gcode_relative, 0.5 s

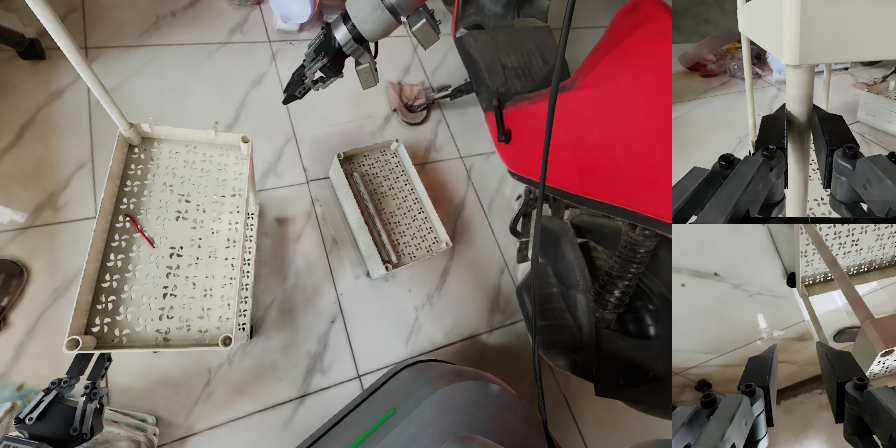R 564 -200 341, 19 58 -79, -80 56 22, 27. L 374 210 264, 65 -76 0, -76 -65 1, 14. Camera 255 19 772, 16 -34 -93, -56 -80 19

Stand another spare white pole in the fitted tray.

T1 G91 G1 X-41.1 Y-36.7 Z-31.8 A-7.7 B9.3 C-8.5 S26.3
T2 G91 G1 X0.0 Y0.0 Z0.0 A0.0 B0.0 C0.0 S0.0
